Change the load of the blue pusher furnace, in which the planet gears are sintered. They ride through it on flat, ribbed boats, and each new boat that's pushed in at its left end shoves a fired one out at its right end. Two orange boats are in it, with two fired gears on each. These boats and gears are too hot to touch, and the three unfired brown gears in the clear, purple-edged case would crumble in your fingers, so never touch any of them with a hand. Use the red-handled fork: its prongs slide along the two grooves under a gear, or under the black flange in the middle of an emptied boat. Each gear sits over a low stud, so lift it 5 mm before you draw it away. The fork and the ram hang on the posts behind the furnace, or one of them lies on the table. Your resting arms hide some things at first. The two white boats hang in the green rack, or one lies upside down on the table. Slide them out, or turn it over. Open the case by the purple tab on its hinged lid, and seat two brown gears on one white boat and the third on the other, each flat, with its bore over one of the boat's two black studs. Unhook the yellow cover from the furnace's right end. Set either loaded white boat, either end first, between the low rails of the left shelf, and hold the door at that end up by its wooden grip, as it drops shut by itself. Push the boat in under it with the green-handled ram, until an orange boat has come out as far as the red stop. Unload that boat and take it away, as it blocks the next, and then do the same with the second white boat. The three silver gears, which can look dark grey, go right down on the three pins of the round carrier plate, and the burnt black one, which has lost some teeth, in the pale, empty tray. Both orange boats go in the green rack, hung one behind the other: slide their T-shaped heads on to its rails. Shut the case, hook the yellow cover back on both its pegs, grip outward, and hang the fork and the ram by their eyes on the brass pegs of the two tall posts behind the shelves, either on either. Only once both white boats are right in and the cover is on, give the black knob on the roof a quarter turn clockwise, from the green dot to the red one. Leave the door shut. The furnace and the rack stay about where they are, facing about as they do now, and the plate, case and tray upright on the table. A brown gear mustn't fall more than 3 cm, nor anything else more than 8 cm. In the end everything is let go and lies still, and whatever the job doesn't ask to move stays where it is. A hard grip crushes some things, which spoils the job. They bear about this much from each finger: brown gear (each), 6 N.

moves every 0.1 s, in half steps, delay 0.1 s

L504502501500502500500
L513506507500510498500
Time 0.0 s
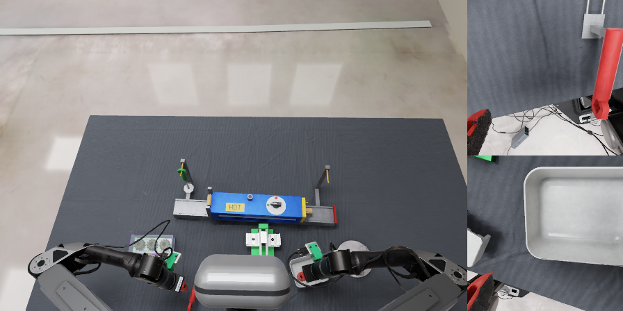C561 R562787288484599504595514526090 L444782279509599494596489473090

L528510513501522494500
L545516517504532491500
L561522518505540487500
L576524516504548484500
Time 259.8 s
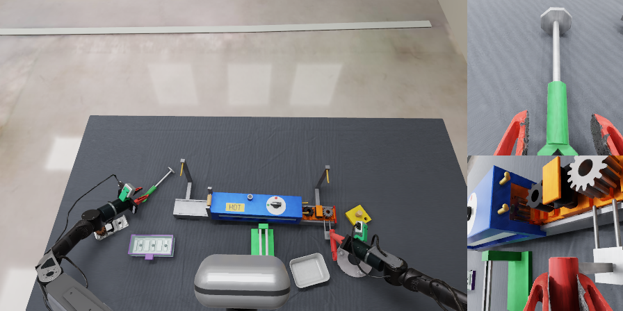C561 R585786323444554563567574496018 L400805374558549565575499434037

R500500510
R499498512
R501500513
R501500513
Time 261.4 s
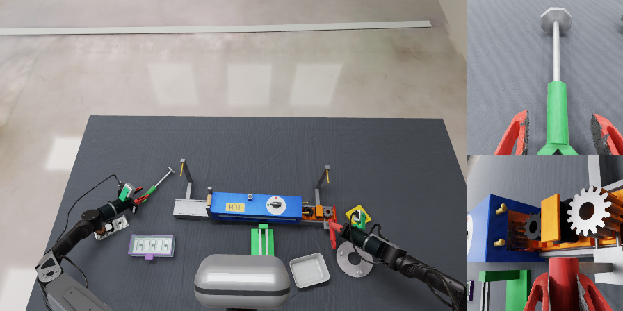C561 R585786333444554563567574495018 L400805374558549565575499434037

R501502504
hold
hold
hold
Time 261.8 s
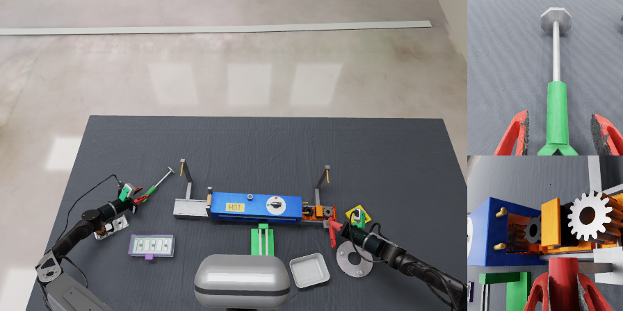C561 R585787334444554563567574495018 L400805374558549565575499434037

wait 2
R500492498
R500484498
R500478498
R499476498
R498480500
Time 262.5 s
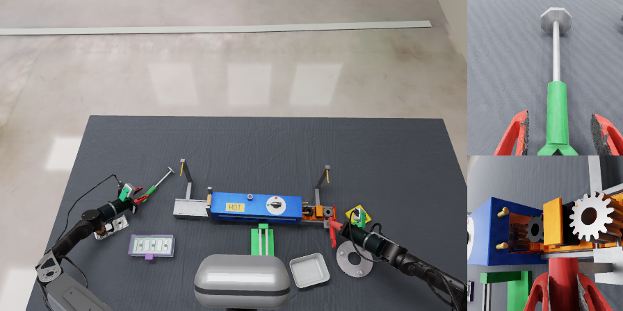C561 R585785334444555562567574494018 L400805374558549565575499434037

R498486501
R498490501
R498490501
R498490501
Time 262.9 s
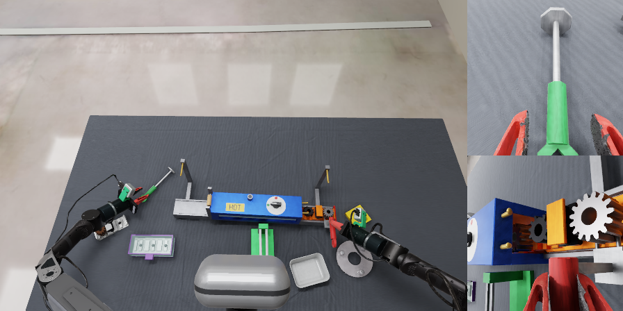C561 R585784334444555562567574494018 L400805374558549565575499434037

R498490501
R498492500
R498494500
R498496500
hold
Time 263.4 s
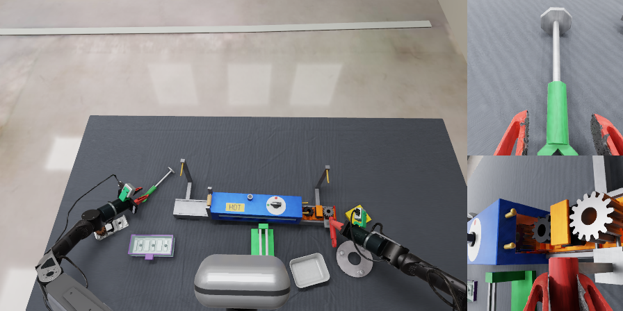C561 R585783334444555562567574495018 L400805374558549565575499434037

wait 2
R498498489
R499496479502502500490
R499498471
R497502467
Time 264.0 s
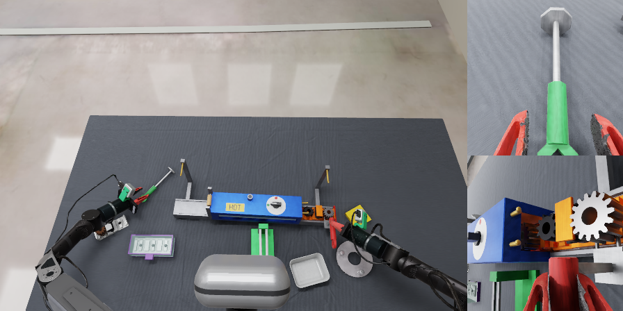C561 R585782331444553564566575495018 L400805374558549565575499434037

R499502477
R502504476
R500504471
R501504478
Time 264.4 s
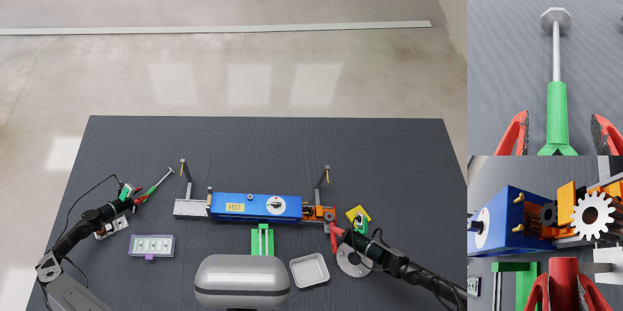C561 R584781327444553564566575495018 L400805374558549565575499434037

R503504478
R502504474
R501506478
R503506478
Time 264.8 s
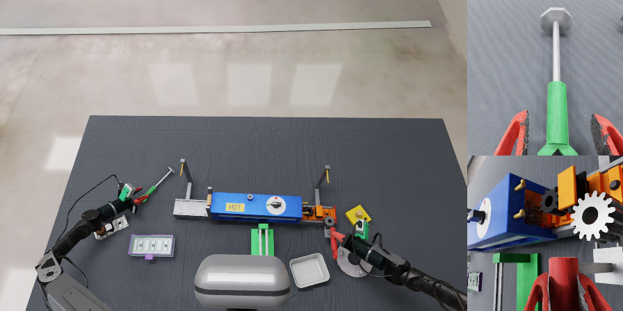C561 R584781323444553563566575496018 L400805374558549565575499434037

R503504476
R503504478
R505504481
R505504481
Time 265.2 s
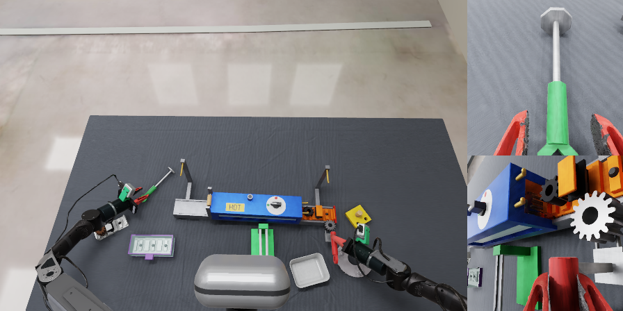C561 R584781319444553563566575496018 L400805374558549565575499434037

R503506480
R505506487
R504494493
R503484495
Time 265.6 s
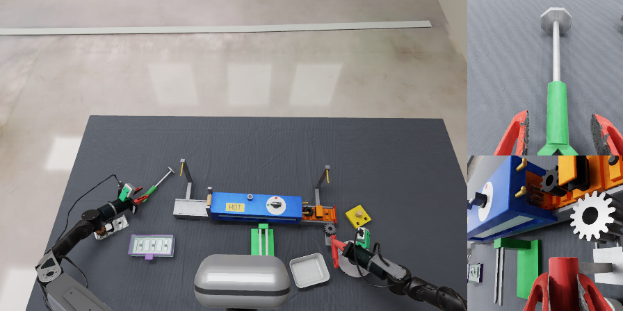C561 R583781316443553563566575496018 L400805374558549565575499434037

R505476497
R507478497
R505478497
R503478495
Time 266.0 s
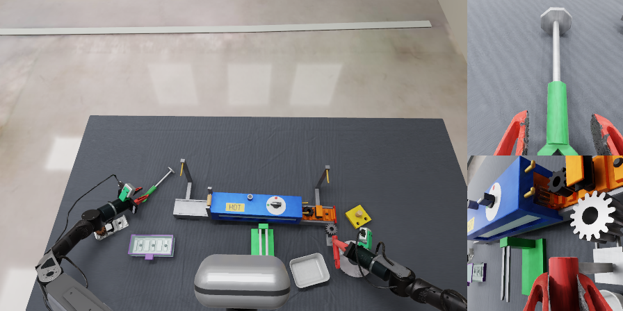C561 R584777315444553563566575496018 L400805374558549565575499434037

R504488499
R506498501
R504502501
R504502501
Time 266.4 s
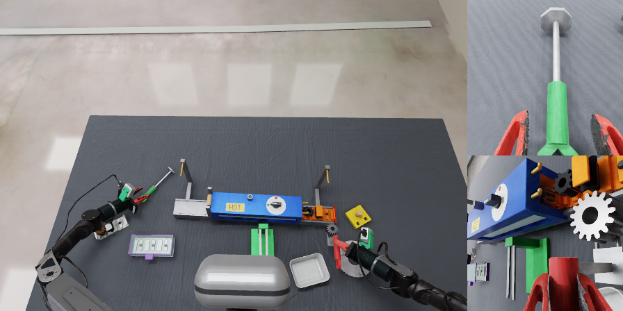C561 R584774314444553563566575495018 L400805374558549565575499434037

R504502501
R504502501
hold
hold
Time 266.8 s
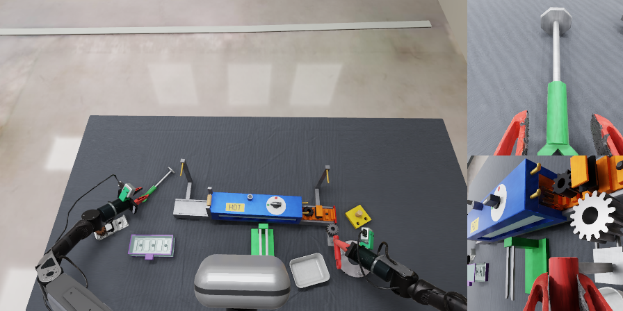C561 R584774314444554563566575495018 L400805374558549565575499434037

hold
R504502501502498500490
R510502502504496501490
R520504503506490501490
R531508499506486501490
R542512495504484501490
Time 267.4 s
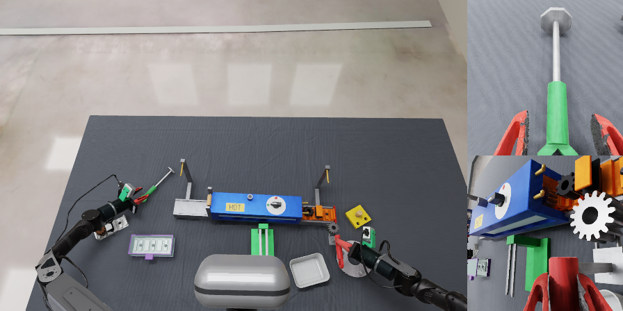C561 R587774315439550561565576503018 L400805374558549565575499434037

R548516487502482500490
R553520475500480498490
R557524466497480497490
R556526462493480496490
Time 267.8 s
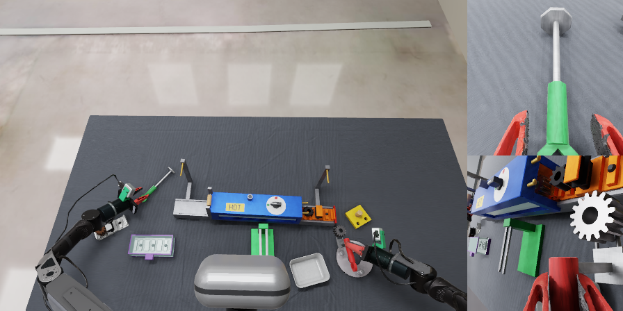C561 R596777310430549552564575515018 L400805374558549565575499434037

R550524462491482496490
R540518468493488496490
R525510479494494499490
R512506491
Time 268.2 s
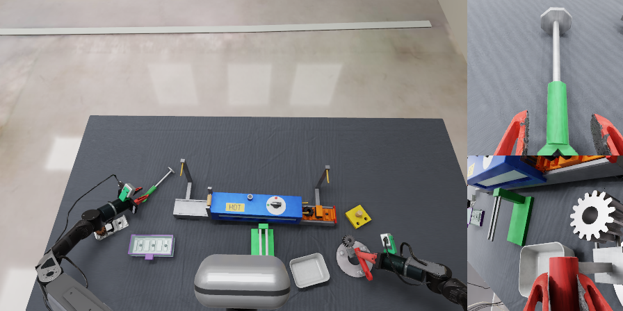C561 R603780305427553543565574518018 L400805374558549565575499434037

R503502497
hold
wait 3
R505504497498498501490
R521512499500492500490
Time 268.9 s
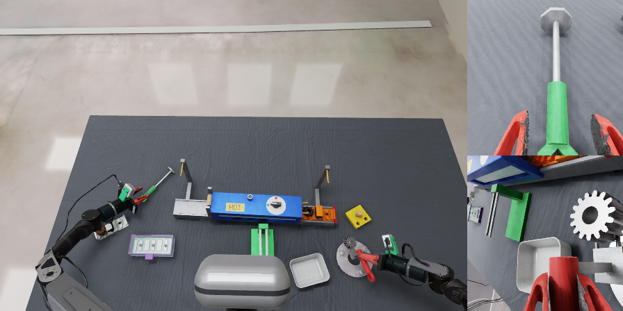C561 R604781304426553541564574518018 L400805374558549565575499434037

R541524499500486498490
R558532497501482496490
R563534492500478498490
R569532487500476500490
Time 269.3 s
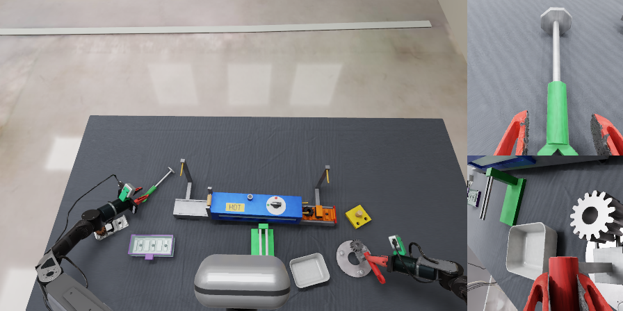C561 R614784302423554533563574525018 L400805374558549565575499434037

R565528484500478500490
R557522486498482501490
R542514487498486501490
R526510494500490502490
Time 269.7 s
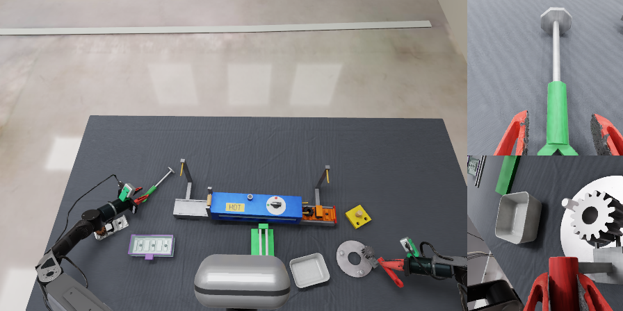C561 R627789297418554520558574535018 L400805374558549565575499434037

R506504499
hold
hold
hold
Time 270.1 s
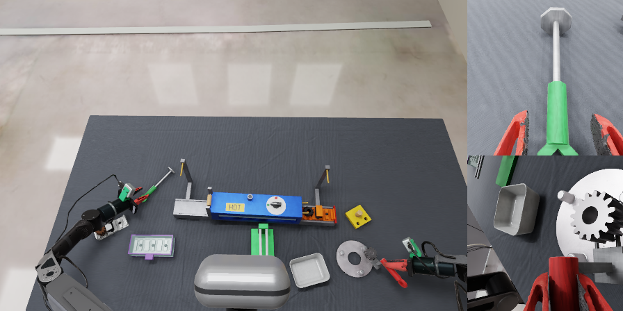C561 R628790297417554517556575536018 L400805374558549565575499434037

hold
R500500508
R499500514
R500500518
R499500514
R499500512
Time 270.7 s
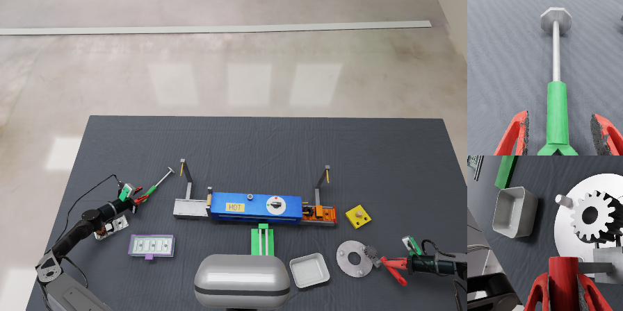C561 R628790299418554518556574536018 L400805374558549565575499434037

R497500512502500500490
R499500514
R501500513
R499500512
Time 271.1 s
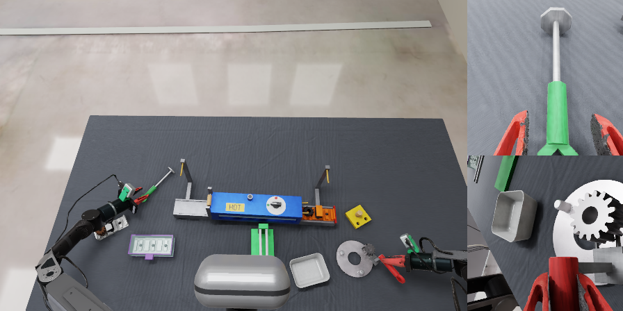C561 R628790301417553518556574537018 L400805374558549565575499434037

R498500510
R500500510
R500500510
R500498508
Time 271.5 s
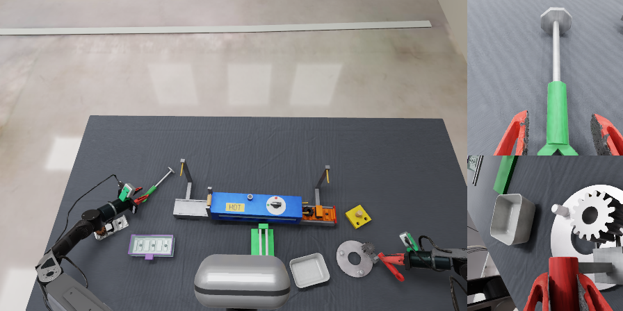C561 R628791303417553518556574537018 L400805374558549565575499434037

R500498508
R500500510
R500500510
R499502506
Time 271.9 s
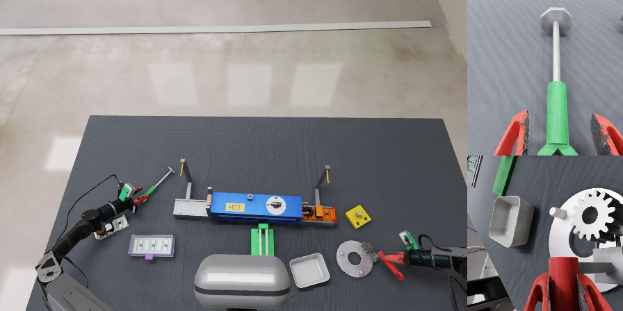C561 R628791304417553518556574537018 L400805374558549565575499434037

R499504504
R500504502502502500490
R502506500
R502506500
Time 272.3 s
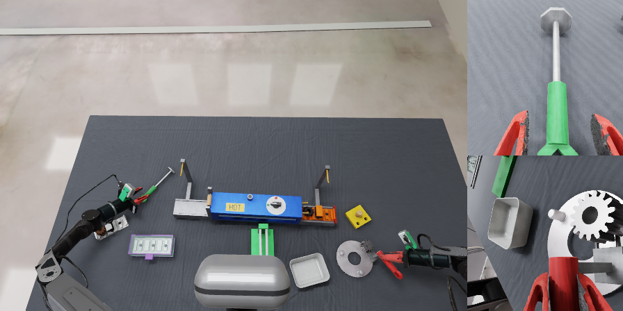C561 R627792304417553518556574537018 L400805374558549565575499434037

hold
hold
hold
hold
hold
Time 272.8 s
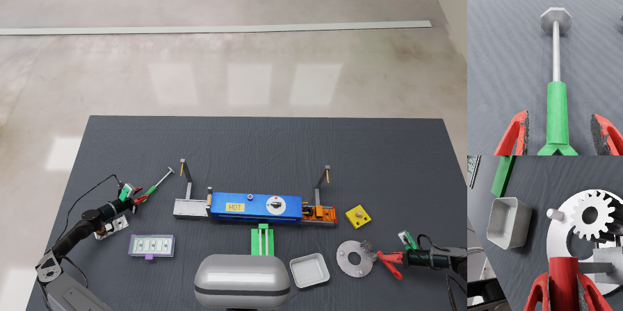C561 R627792304417553519556574537018 L400805374558549565575499434037

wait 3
R502502500
R502504499
R501504496
hold
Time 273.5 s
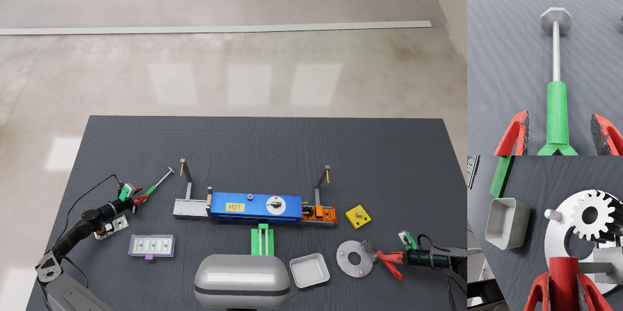C561 R628793304417553519556574537018 L400805374558549565575499434037

hold
R500502500
hold
R500504500
R500506500
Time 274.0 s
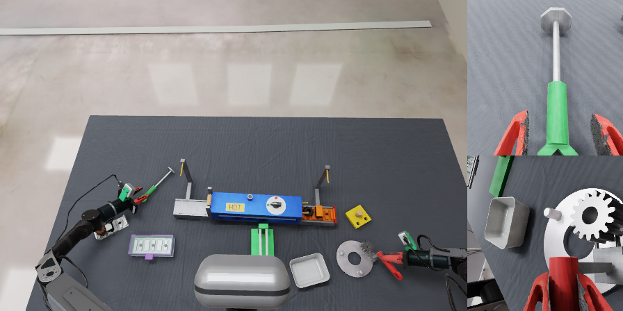C561 R628794304417553519556574537018 L400805374558549565575499434037

R500508500
R500506500
R500506500
R498506500
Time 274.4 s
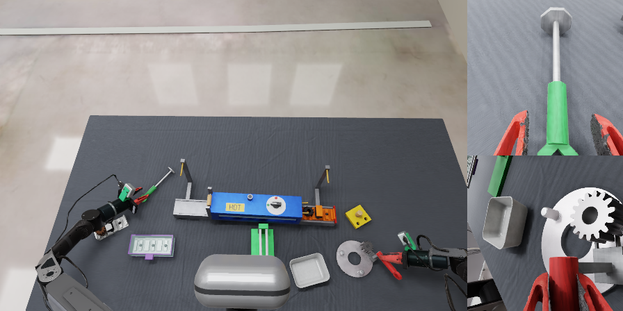C561 R628795304417553519556574537018 L400805374558549565575499434037

R500506500
R500502500
hold
hold
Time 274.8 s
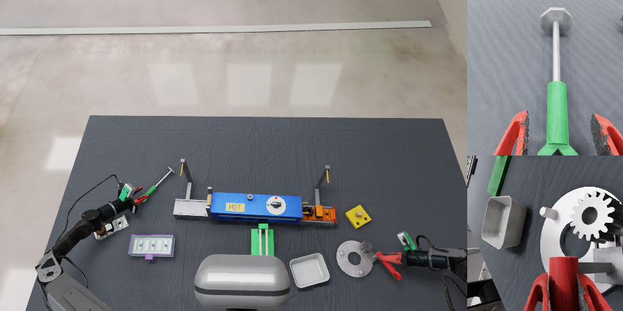C561 R628795304417553519556574537018 L400805374558549565575499434037

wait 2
R500508498
R502514499
R500518500
R498520501
R498514501
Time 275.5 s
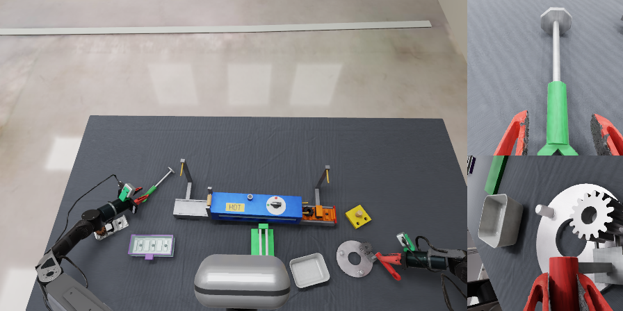C561 R628798304417553519556574537018 L400805374558549565575499434037

R498510501
R500504500
R500502500
R506500491
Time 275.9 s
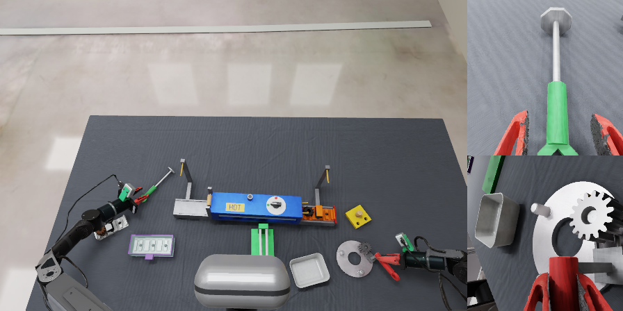C561 R628799304417553519556574537018 L400805374558549565575499434037

R513500480
R516498473
R521498470
R521498470
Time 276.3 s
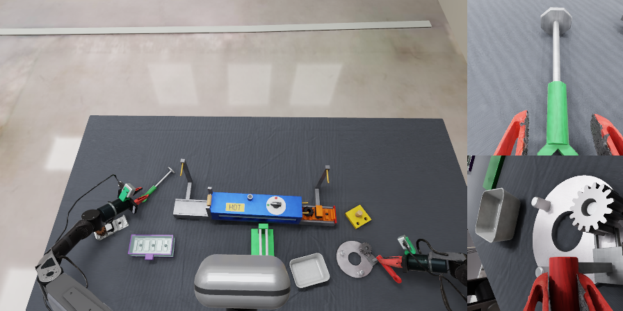C561 R630799301417553519556574537018 L400805374558549565575499434037

R518500473
R518500473
R521500472
R518498473
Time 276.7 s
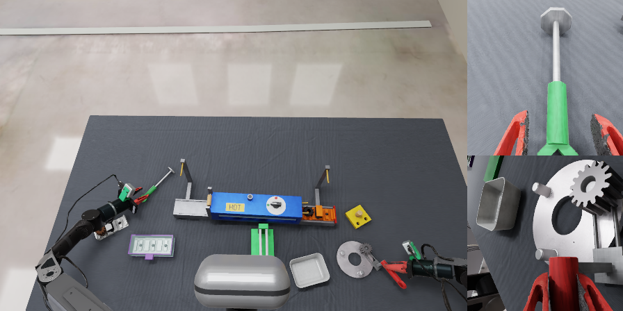C561 R633799296417552519556574537018 L400805374558549565575499434037

R512490482
R507480489
R503478495
R502476499
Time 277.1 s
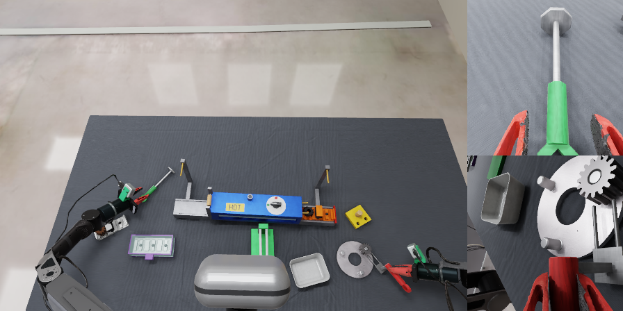C561 R634797294417552520556574537018 L400805374558549565575499434037

R500476500
R500474500
R497478505
R493482511
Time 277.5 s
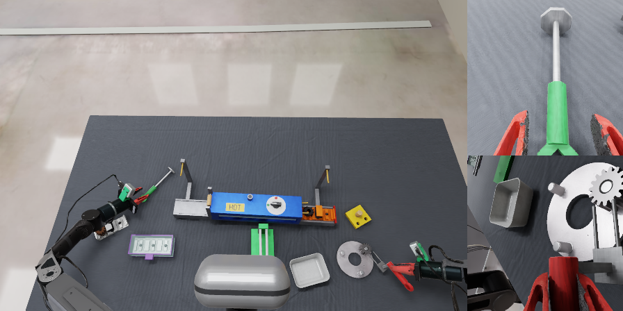C561 R634791295417552519555575537018 L400805374558549565575499434037

R491486514
R491486514
R496494509
hold
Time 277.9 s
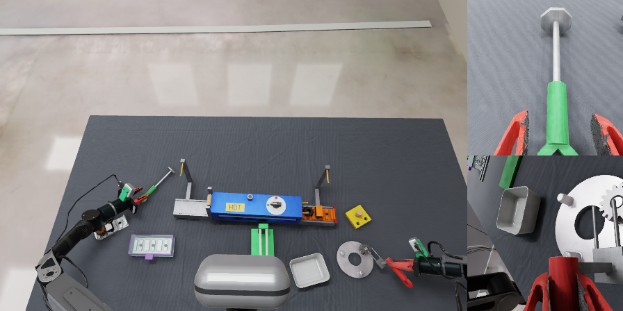C561 R632787297417552519555575537018 L400805374558549565575499434037

R502504499
R502504499
R502504499
hold
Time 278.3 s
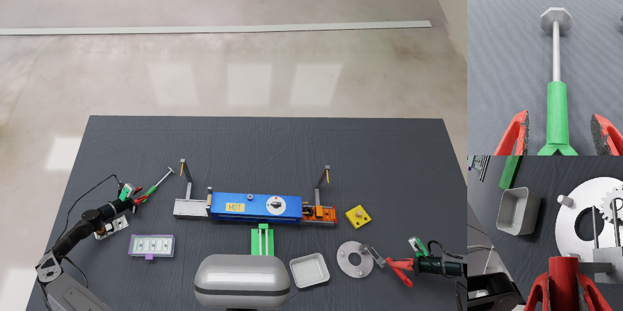C561 R632787298417552519555575537018 L400805374558549565575499434037

hold
hold
R497500503502502500490
R489496514506506501490
R478490526511510505490
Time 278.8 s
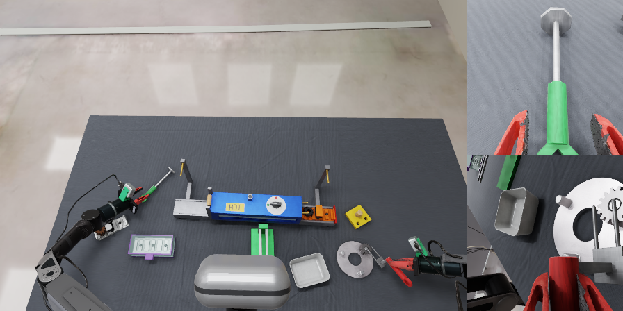C561 R632787299417552521556574537018 L400805374558549565575499434037

R468484534515514506490
R460480542515520506490
R455474543513524507490
R453472543513526507490
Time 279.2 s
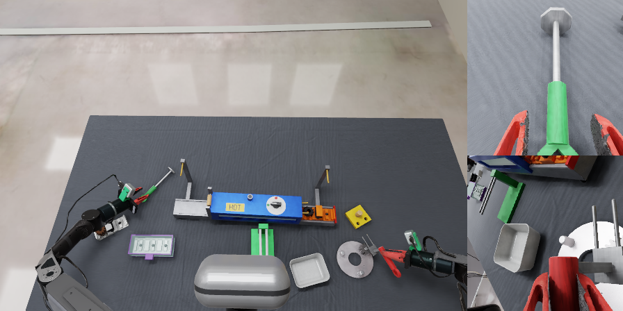C561 R624783309420545539559572537018 L400805374558549565575499434037

R454472539509530506490
R452474530503532507490
R454478520499530506490
R457484510493530504490
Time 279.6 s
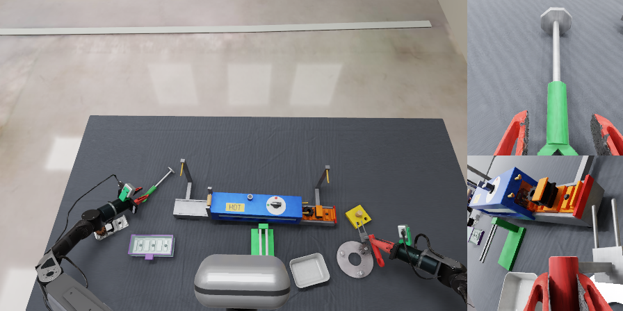C561 R615778317430541558564573526018 L400805374558549565575499434037

R457492498487528503490
R456498486484524500490
R460500478482518500490
R463502473482514500490
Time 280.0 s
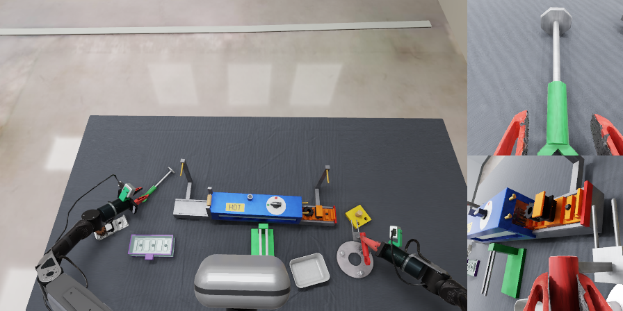C561 R607777317440546566567574509018 L400805374558549565575499434037

R469504472484512500490
R475504476488508499490
R486504482492504500490
R494504490
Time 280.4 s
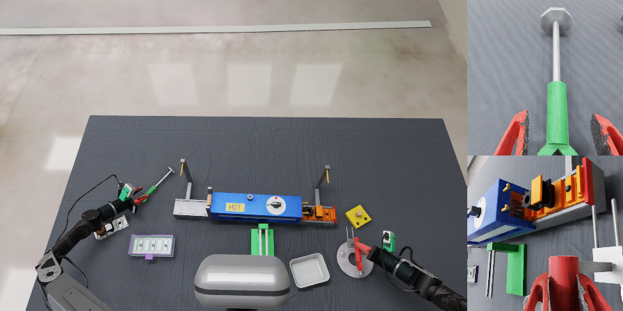C561 R602778313445553565567574496018 L400805374558549565575499434037

R499504496
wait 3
R488506499
R459516507494496499490
R420522516492492500490
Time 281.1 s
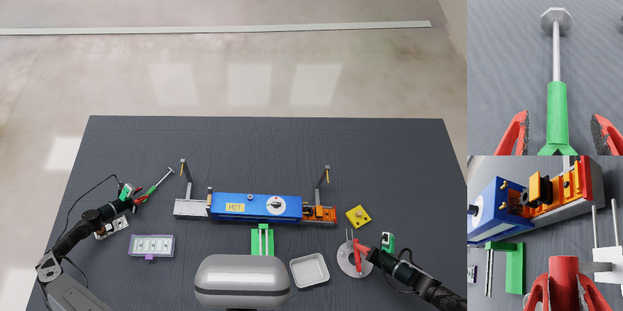C561 R601779312447555565568573493018 L400805374558549565575499434037

R387518529496488501490
R372506540500492502490
R373490544506494501490
R381474542512496503490
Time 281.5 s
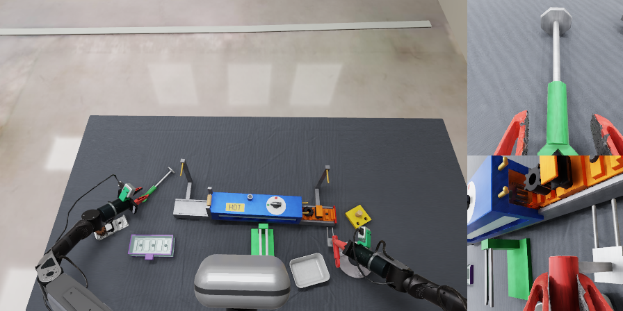C561 R580783319446559561569572491018 L400805374558549565575499434037

R404468535513498505490
R435474522511498505490
R469486511
R489494504
